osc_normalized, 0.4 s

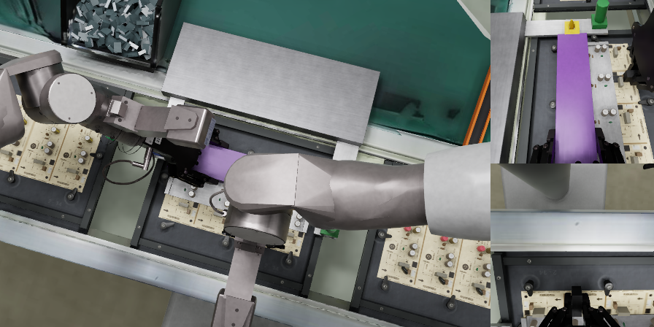R 210 67 5, -8 0 -100, 0 100 0, 12. L 305 157 14, 1 -70 -71, -100 -1 0, 50. Camera 141 45 854, 20 8 -98, 27 -96 -2

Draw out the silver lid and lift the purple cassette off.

[-0.001, -0.001, 0.008, 0.000, 0.000, -0.001, 1.00, 0.000, 0.000, 0.000, 0.000, 0.000, 0.000, 0.74]
